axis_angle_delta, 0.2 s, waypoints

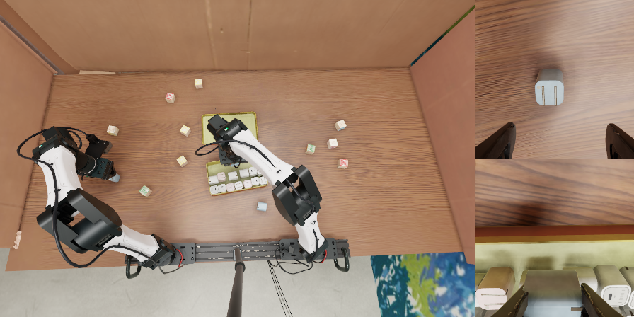R 319 0 81, -2 -1 -100, 14 -99 1, 34. L 286 464 102, 1 -1 -100, -19 -98 0, 59. Camera 65 1 932, 29 -1 -96, -4 -100 0

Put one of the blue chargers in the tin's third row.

right gripper: 2.3
left position: -0.1 0.8 -1.2; rotation: -0.22 0.82 0.52 1.7; gripper: 5.9
